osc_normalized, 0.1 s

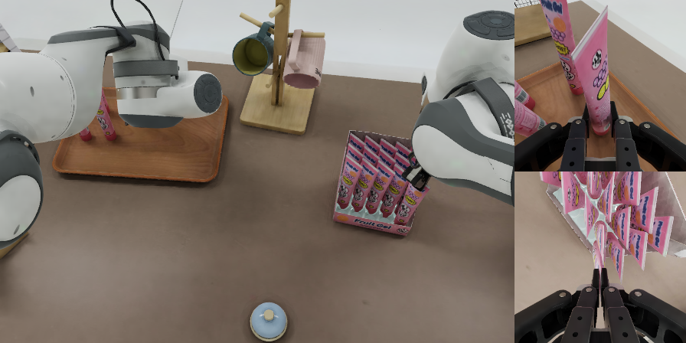R 487 -225 163, 1 -2 -100, 75 -66 2, 5. L 720 394 57, 44 67 -59, 84 -55 0, 24. Camera 2 2 851, 57 7 -82, 12 -99 -1

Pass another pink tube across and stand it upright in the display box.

[0.000, 0.001, -0.012, 0.000, 0.000, 0.000, 0.99, 0.001, -0.002, 0.000, 0.000, 0.000, 0.000, 1.00]
